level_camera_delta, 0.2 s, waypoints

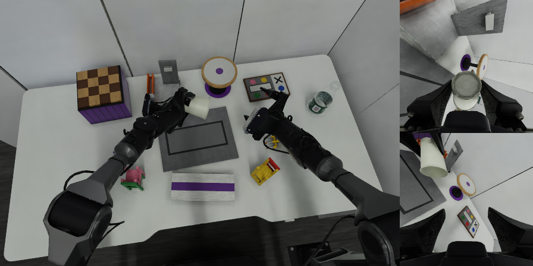R 168 694 365, -37 46 81, 42 -69 59, 92. L -39 740 392, 48 56 68, 30 -83 46, 58. Camera 860, 0 93 37, 100 0 0

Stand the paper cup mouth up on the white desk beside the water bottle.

R461509489507477494501 L522509497487503481499
